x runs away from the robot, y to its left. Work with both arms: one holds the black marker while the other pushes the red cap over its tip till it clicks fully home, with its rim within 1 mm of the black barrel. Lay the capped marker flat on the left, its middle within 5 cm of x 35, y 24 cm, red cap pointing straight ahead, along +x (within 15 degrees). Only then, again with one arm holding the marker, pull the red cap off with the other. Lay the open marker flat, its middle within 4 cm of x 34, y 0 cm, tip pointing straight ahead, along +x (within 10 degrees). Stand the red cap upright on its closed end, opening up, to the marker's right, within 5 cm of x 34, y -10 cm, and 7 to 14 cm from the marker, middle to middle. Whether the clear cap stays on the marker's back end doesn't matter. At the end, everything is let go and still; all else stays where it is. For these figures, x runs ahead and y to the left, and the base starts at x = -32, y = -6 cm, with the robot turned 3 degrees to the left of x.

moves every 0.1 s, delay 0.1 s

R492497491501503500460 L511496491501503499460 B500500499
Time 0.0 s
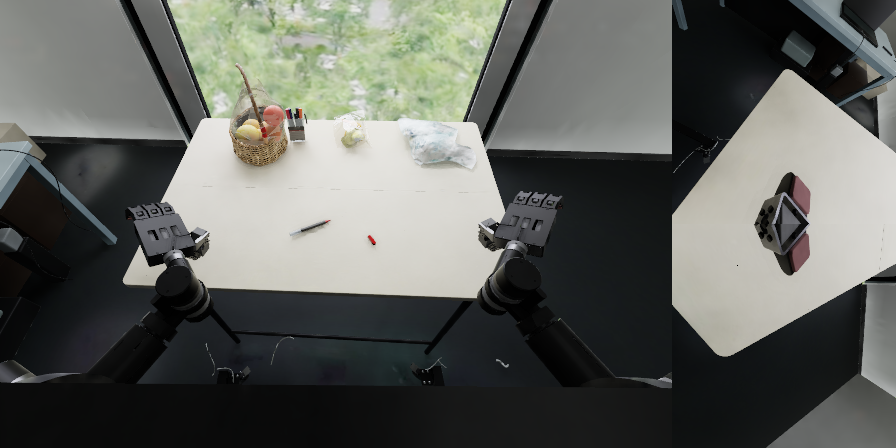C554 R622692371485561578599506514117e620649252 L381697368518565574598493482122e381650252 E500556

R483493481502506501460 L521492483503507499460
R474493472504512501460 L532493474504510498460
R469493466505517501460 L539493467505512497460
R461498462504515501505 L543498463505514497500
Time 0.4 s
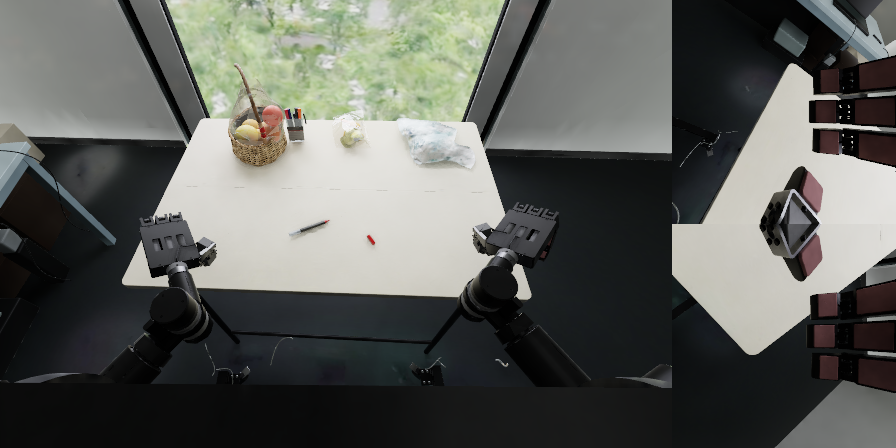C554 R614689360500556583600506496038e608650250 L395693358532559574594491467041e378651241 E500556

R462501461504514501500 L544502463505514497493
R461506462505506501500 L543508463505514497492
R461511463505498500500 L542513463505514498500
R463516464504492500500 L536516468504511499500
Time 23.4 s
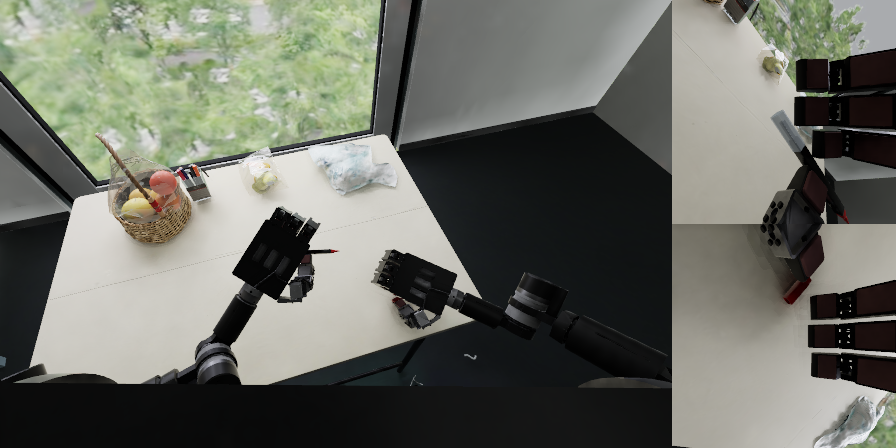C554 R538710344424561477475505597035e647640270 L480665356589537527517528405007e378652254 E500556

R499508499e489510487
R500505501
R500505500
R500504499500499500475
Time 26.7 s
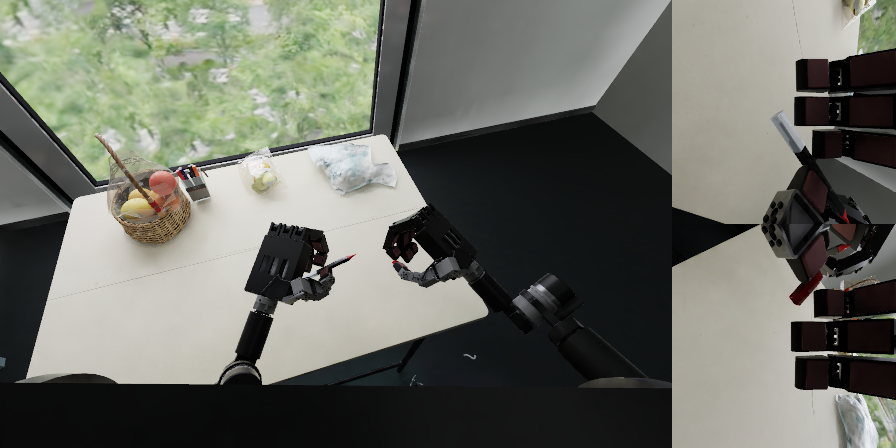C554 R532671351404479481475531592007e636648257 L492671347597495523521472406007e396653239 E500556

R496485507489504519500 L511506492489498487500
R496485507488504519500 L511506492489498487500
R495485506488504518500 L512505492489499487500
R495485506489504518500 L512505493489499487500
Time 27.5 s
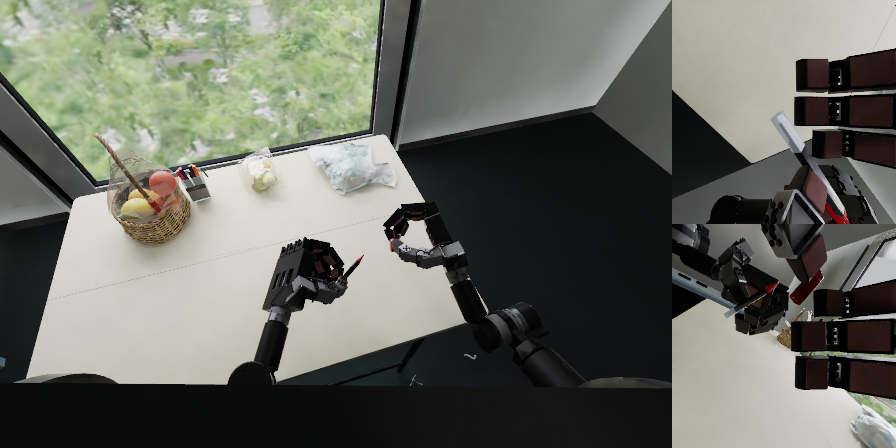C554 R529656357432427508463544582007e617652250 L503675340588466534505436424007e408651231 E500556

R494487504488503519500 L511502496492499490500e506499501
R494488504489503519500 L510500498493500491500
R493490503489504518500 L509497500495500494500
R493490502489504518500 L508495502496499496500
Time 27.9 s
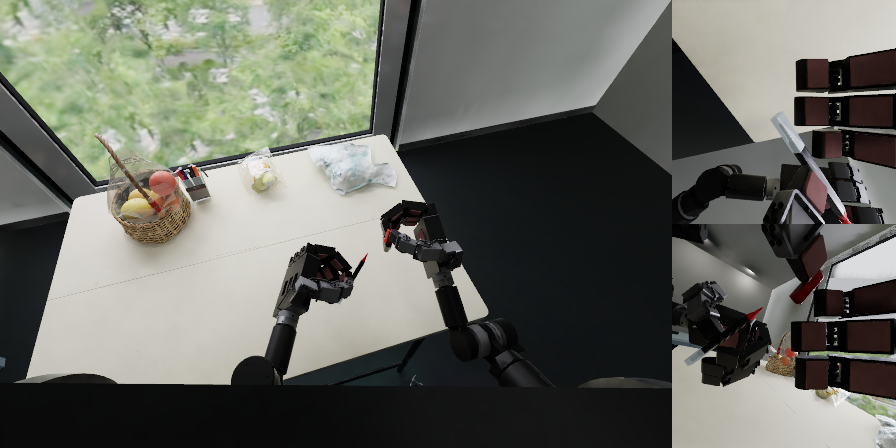C554 R526651359457413526454545576007e605652245 L507675339582458540496427432007e411651231 E500556

R493492501490503516500 L504497502498499497500
R493495500491503514500
R493500497494502510500
R492504494496501507500
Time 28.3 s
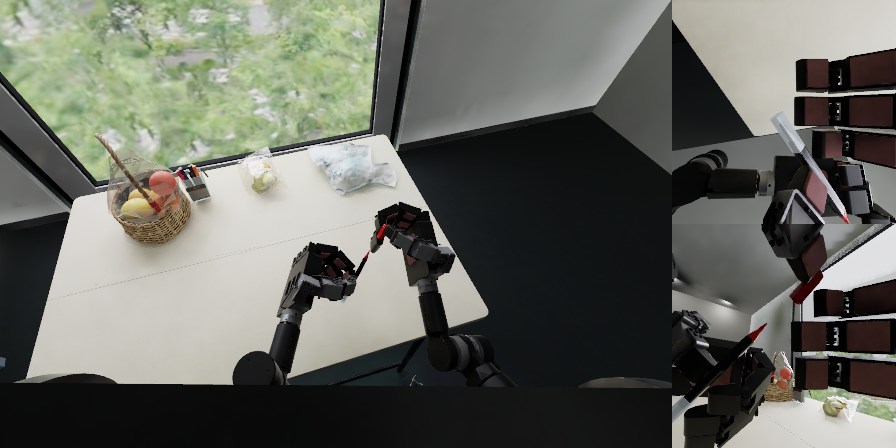C554 R523648359481411540447544572007e594651240 L509674339580456542494425434007e413650231 E500556

R495503497497501504500e488497494 Le495502505
Re494498496 Le495502505
hold
hold
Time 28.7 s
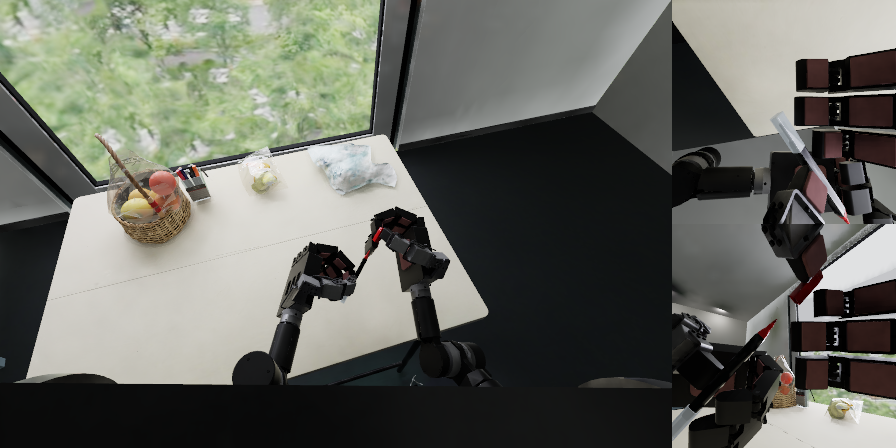C554 R522649358484411543446544572007e591650238 L509674339580456541494426434007e412650232 E500556

hold
hold
hold
hold
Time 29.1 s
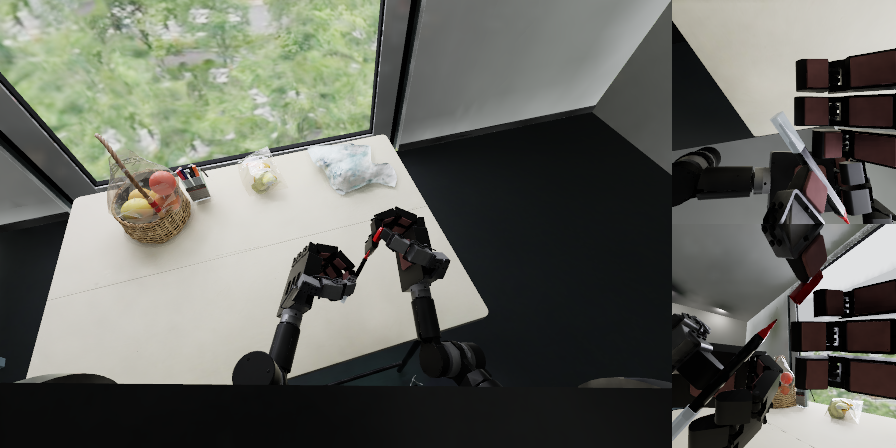C554 R522649358484411543446544572007e590650238 L509674339580456542494425434007e412650232 E500556

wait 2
R498503498
R496506496
R496506496
R496505496
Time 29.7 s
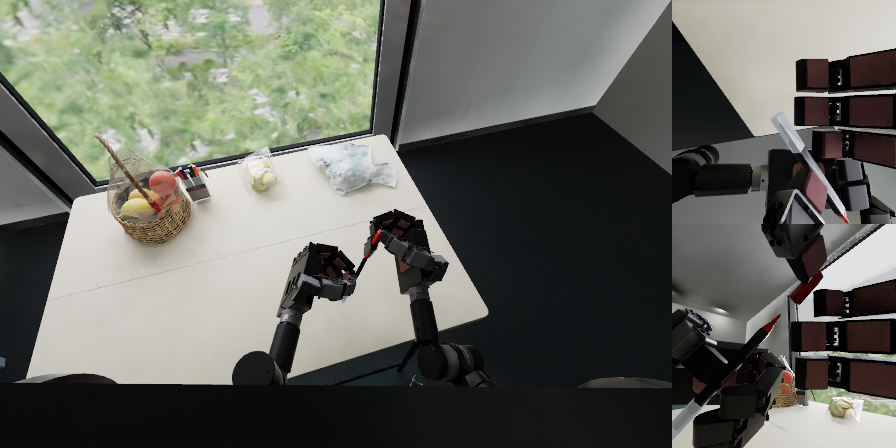C554 R521651357485411543446544572007e590650238 L509674339580456542494425434007e412650232 E500556

R496505496
R497505497
R497505497
R496505496
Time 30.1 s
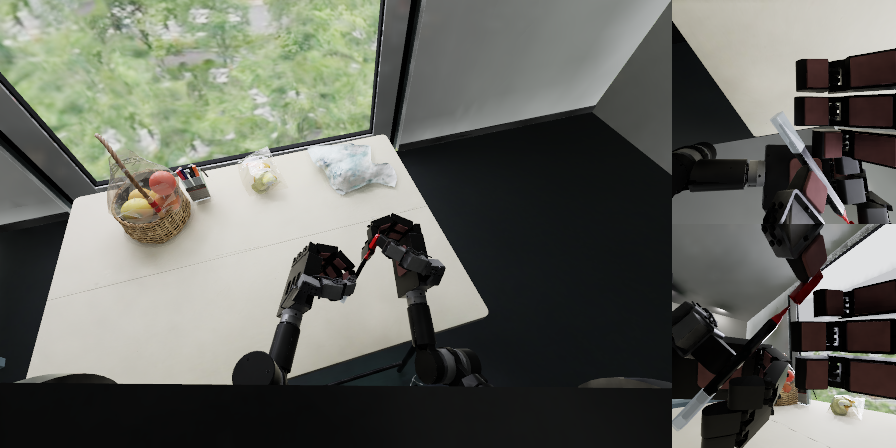C554 R519653355485411543446544572007e589649238 L509674339580456542494425434007e412650232 E500556

R496506495
R496507495
R496507496
R496506496
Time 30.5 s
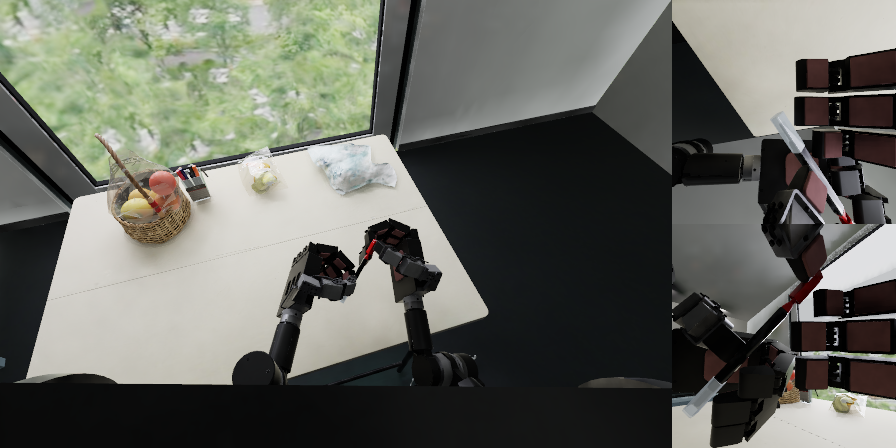C554 R518655354485411543446544572007e588649239 L509674339580456542494425434007e412650232 E500556

R496505496
R497504497
R497504497
R497504497
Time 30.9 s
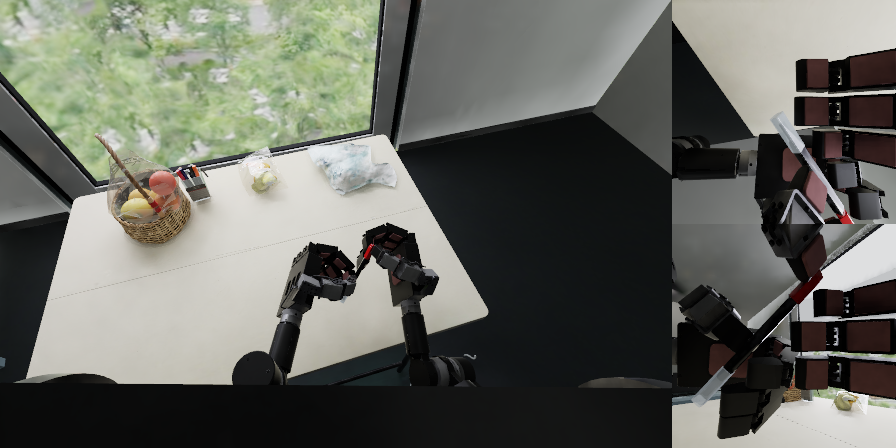C554 R517657352485411543446544572007e586649239 L509674339580456542494425434007e412650232 E500556

R498503498
R498503498
R499502499
hold
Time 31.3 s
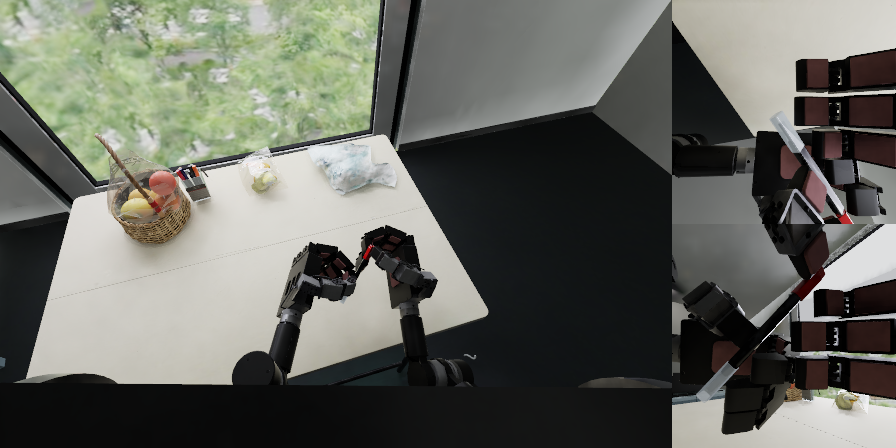C554 R516658351485411543446544572007e586649239 L509674339580456542494425434007e412650232 E500556

R500500500
R500498501
hold
hold
hold
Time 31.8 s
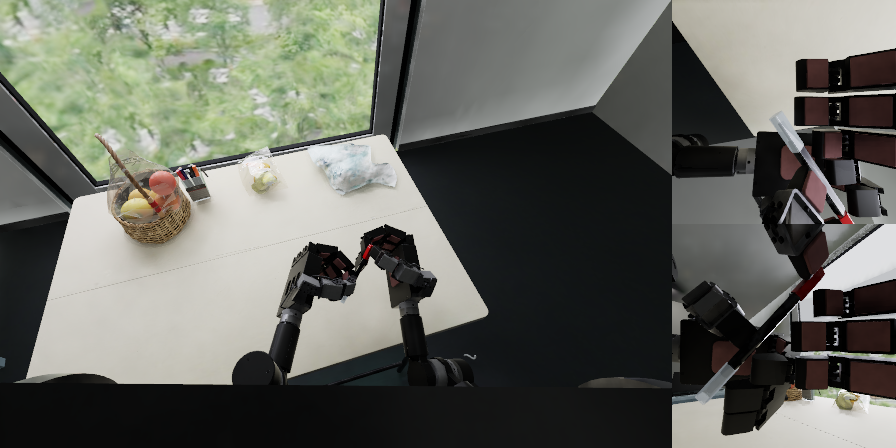C554 R516658351484411543446544572007e586649239 L509674339580456542494425434007e412650232 E500556

hold
R501500500500500500526
R501501500500500500526
R500501500500500500507
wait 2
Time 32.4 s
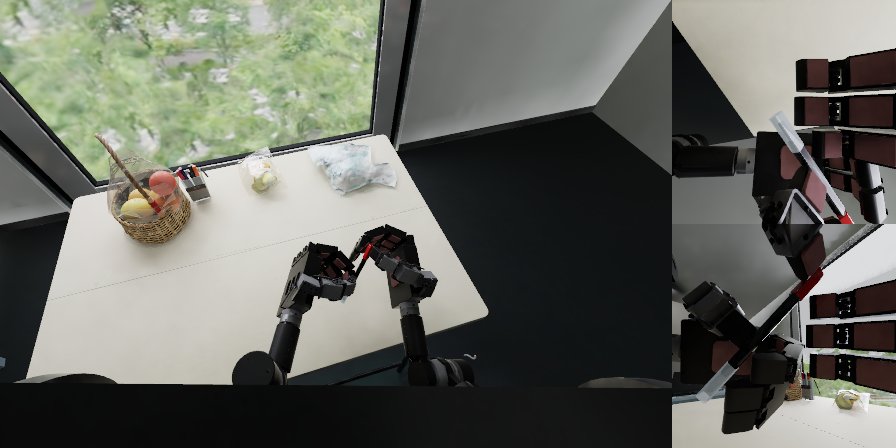C554 R516658351485411543446544571033e586649239 L509674339580456542494425434007e412650232 E500556

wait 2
R501499499
R501499498
R514505504
R527509511
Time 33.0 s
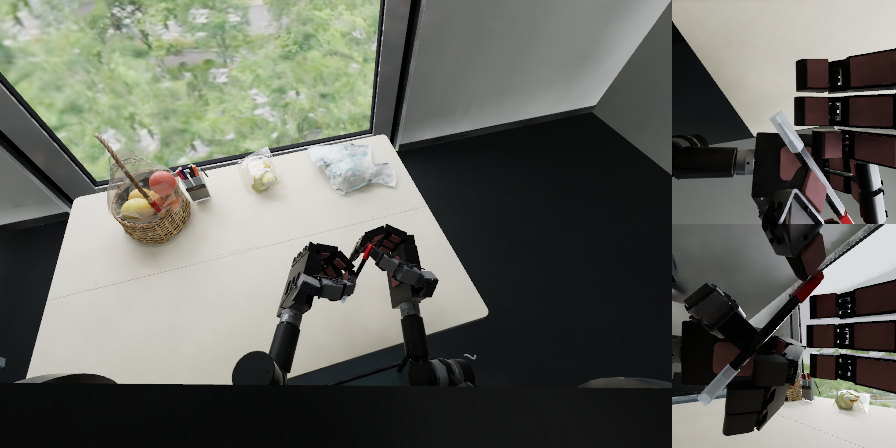C554 R518658352485411543445544571033e588649239 L509674339580456542494425434007e411651231 E500556

R526508511 L491508493501501503500
R520507509 L483516486502501505500
R510504504 L469519483502498510500
R502501501 L457518481502495515500
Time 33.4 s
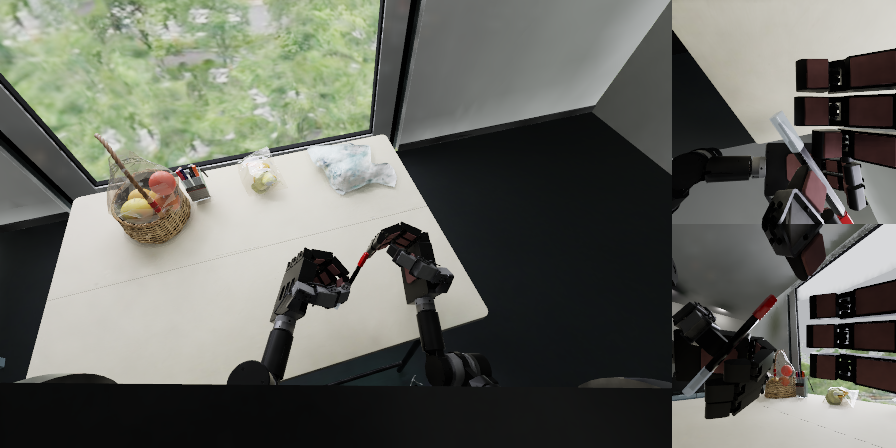C554 R527661355485411543446544572033e593651241 L503678336583461540498427432007e407651228 E500556

L450515481501492517500
L448511483501489518500e483496469
L449508485500487516500e489495472
L451506486499487515500
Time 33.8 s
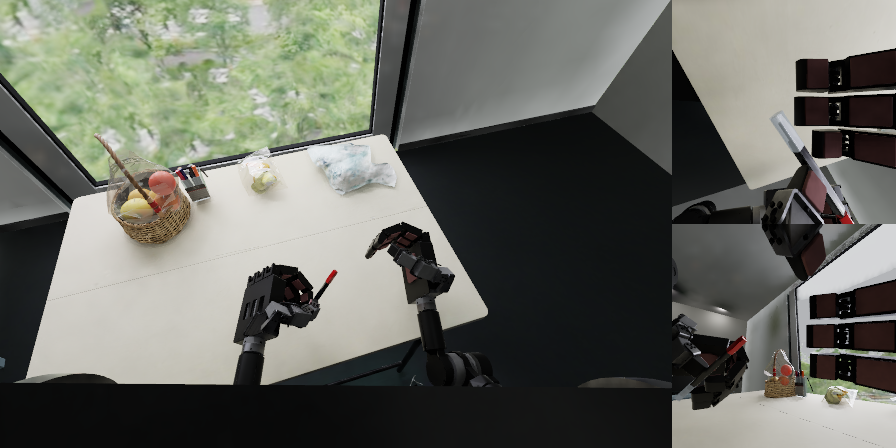C554 R527661355485411543446544572033e593651241 L481684329584482552528432432007e400650215 E500556

L451505487499485515500
L451505487499484515500
L453503488499483513500
L455502489498483513500
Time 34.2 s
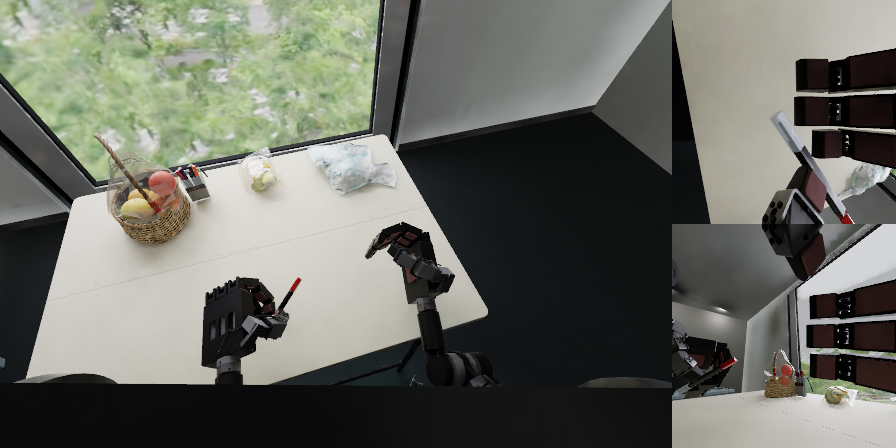C554 R527661355485411543446544572033e593651241 L456686323568503573561443445007e402646204 E500556

L456502489497483513500
L455502490498483512500
L457503490497483512500e512499503
L457504490497482512500
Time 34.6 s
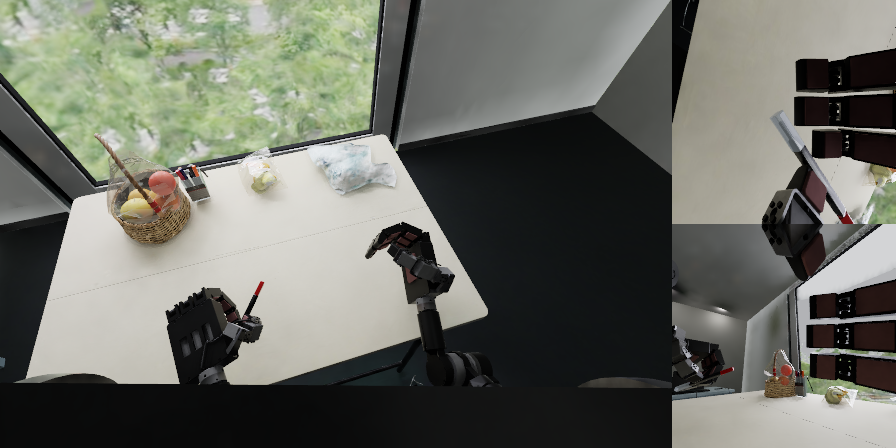C554 R527661355485411543446544572033e593651241 L435687319543519588584456468007e409644202 E500556

L459505491497482511500
L460507490496482511500
L460508491495482510500
L461510491494482509500
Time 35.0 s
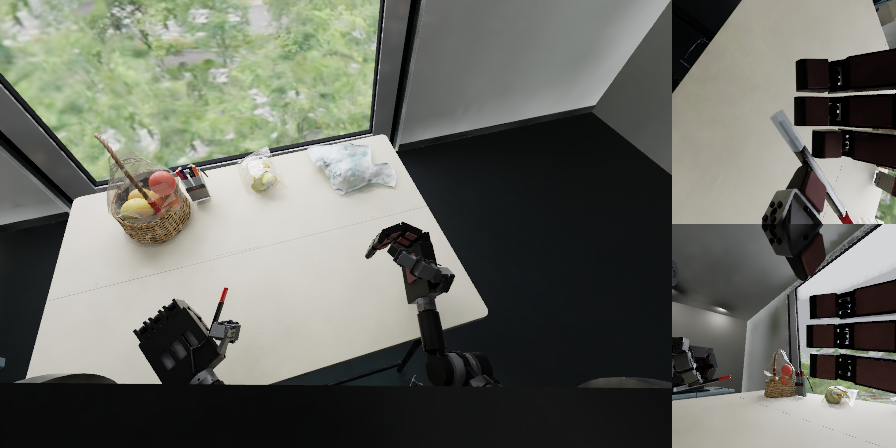C554 R527661355485411543446544572033e593651241 L416690314513530595596471496007e415644208 E500556

L463513492493482509500e507507531
L464516492493481509500e505508537
L468521495493483507500
L472527494492484506500
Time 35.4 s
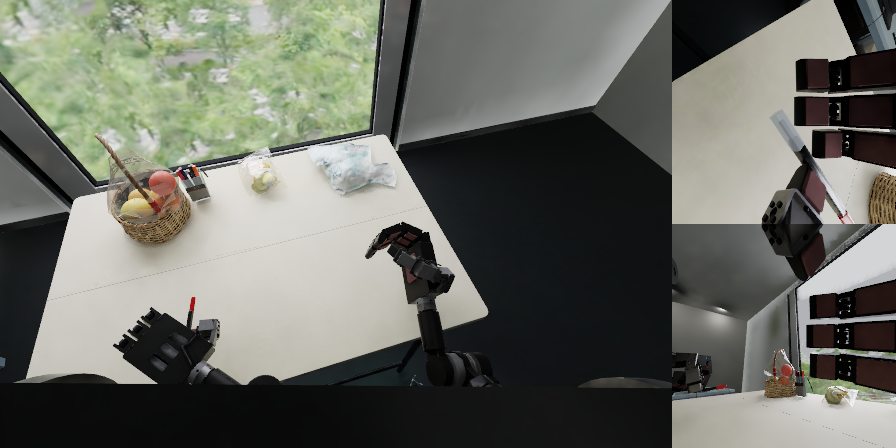C554 R527661355485411543446544572033e593651241 L402697311485539591596484522007e419646219 E500556

L481526496494488504500
L489525499496493502500
L495520499497496501500e498502524
L498514500e496502517
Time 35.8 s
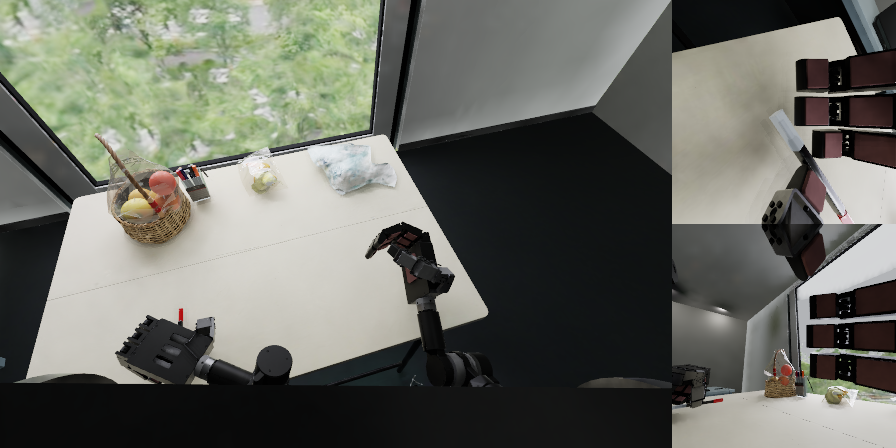C554 R527661355485411543446544572033e593651241 L395708309469545584592491539007e423646234 E500556

L499506503
hold
hold
hold
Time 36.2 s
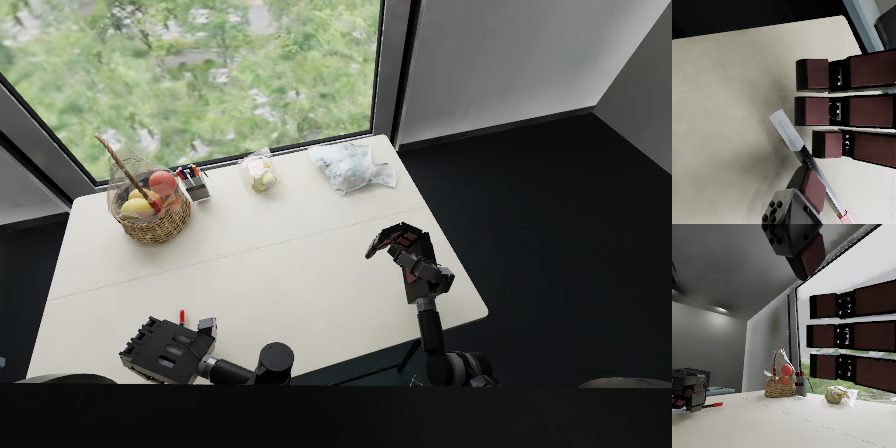C554 R527661355485411543446544572033e595651242 L394711309468545583592492539007e422647238 E500556

R498500498503498495500 L500503499
R496500497506496489500 L500506499
R494499497509495485500 L500505500
R493499496511494482500 L500503500
R493500495512494481500 L500501500500500499513
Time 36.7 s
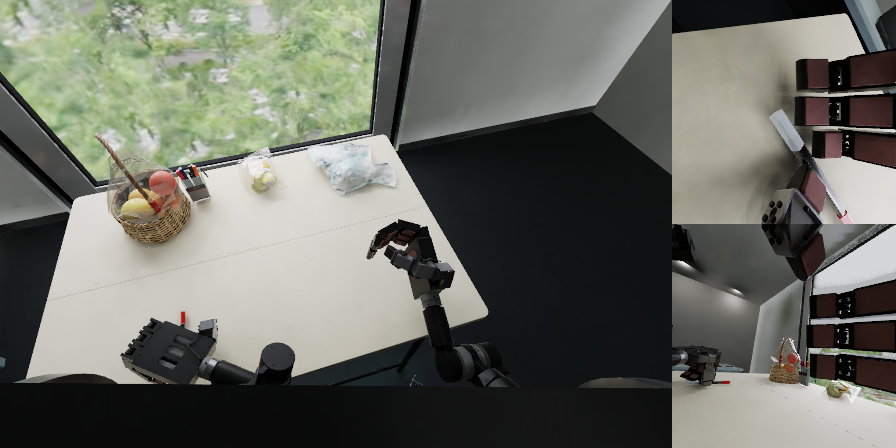C554 R524661354462413530451547573033e601652244 L394713309468545583592492539007e423647239 E500556

R493500495512494481500 L500499500500500499513
R492500495513495481500 L501498499500500500515
R492500495514495482500 L502497500500500500512e494503503
R492500495514495482500 L502493502498505500500e484507487
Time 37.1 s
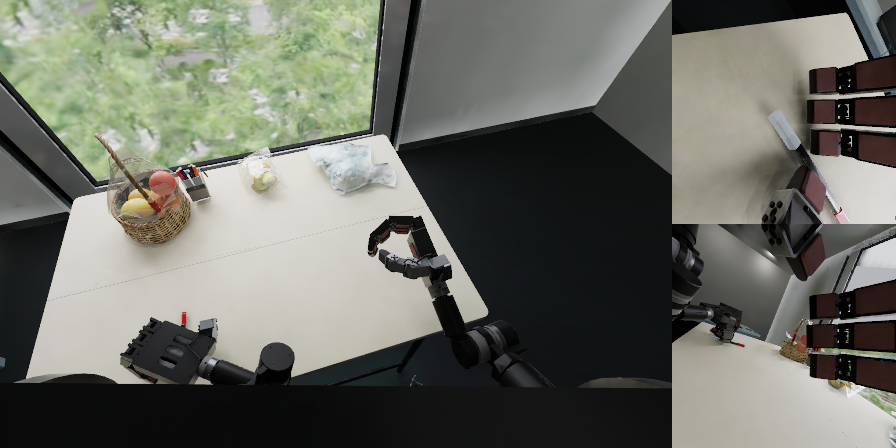C554 R520661351435424509458545579033e610652249 L395712308468546583591491540033e420647236 E500556

R493501495514496482500 L502490504497511500500
R493501495515496482500 L502491501497516499500
R492501494515496483500 L502492502495520500500
R492501494515496483500 L501493502494522500500
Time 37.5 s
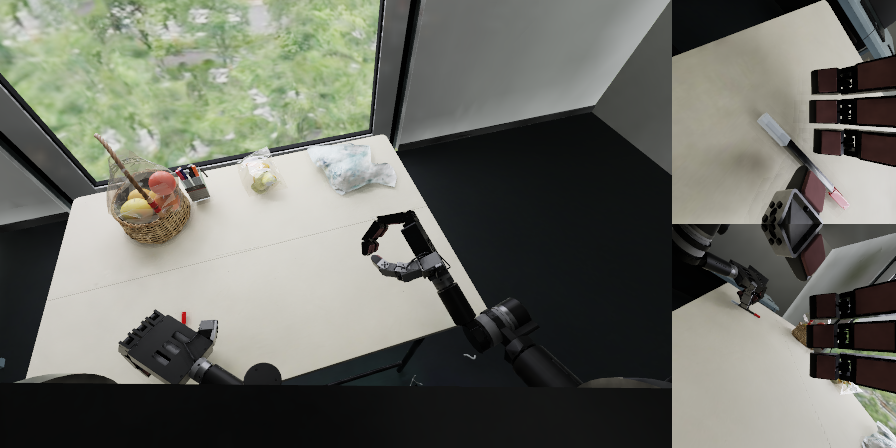C554 R517662349418443492464539585033e616651253 L396708311486550585598493521032e411649226 E500556

R492502494516496483500 L500494501494522499500
R492502494517497484500 L500495500494521499500
R492502494517497484500 L502495500494521499500
R493502494517497485500 L502496500494522499500
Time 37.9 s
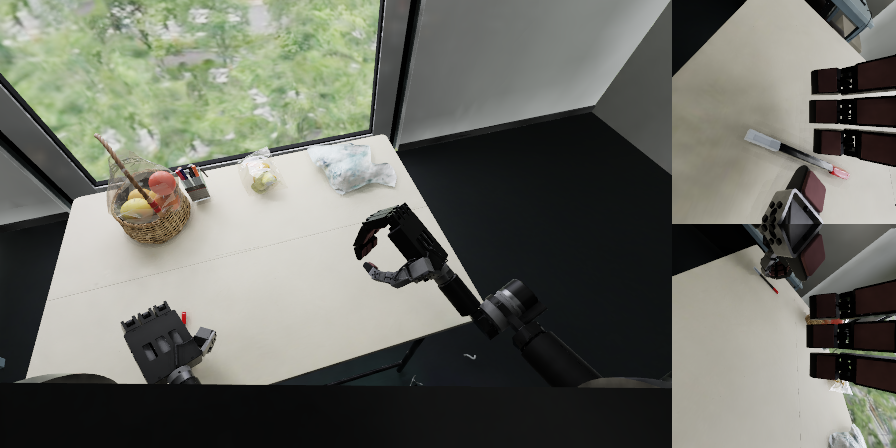C554 R513663346407471476469525591033e622650258 L398705312515558580599492487032e392649210 E500556

R493502494518497485500 L500497500495522500500e445491483
R492503494518497486500 L501497500495522499500e445489489
R492503494518497486500e503498505 L502497501494522499500
R492503493519497486500 L501498500494521499500
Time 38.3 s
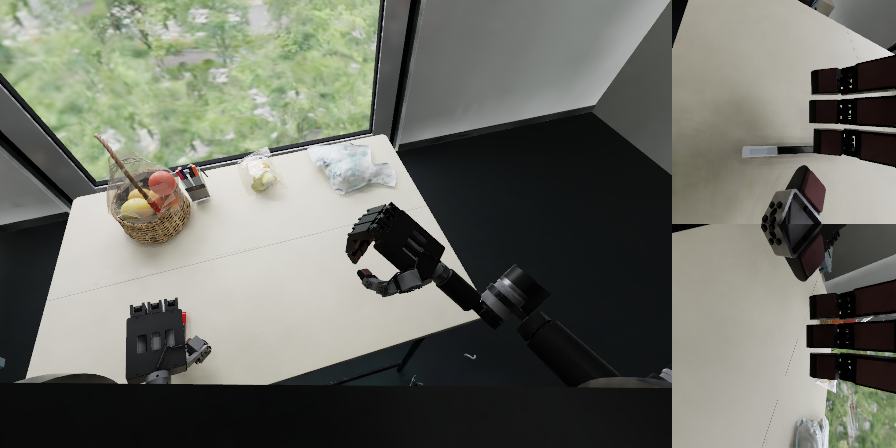C554 R509665343406506468468505595033e626648262 L400704312544565561586487451032e366644203 E500556

R492503494519497487500 L501498500494522499500
R492504493519497487500 L499497500494522499500
R493504493520497488500 L500498499494521498500
R493505494520497488500 L500498500495522499500
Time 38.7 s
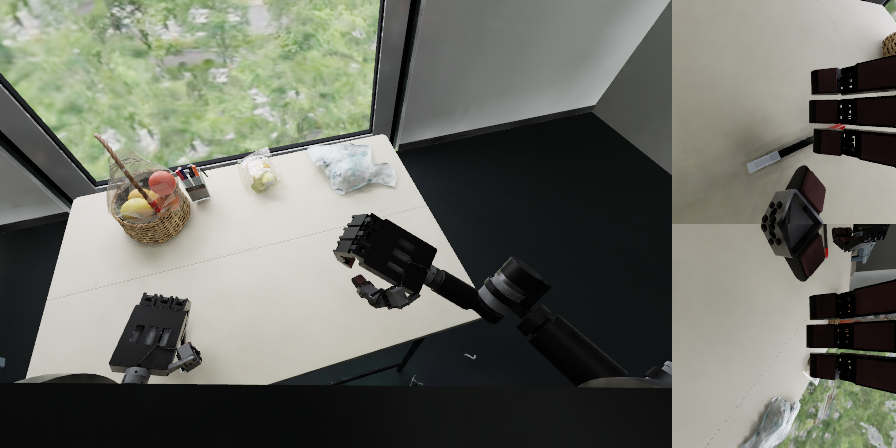C554 R506667341411535470463483591033e628647264 L401703312564568536564478427032e345635205 E500556

R492505494520497488500 L499498500495522499500
R492505493520496489500 L498498500494522498500
R493505493520496490500 L499498500494522498500
R493505493520496490500 L498497500495522498500
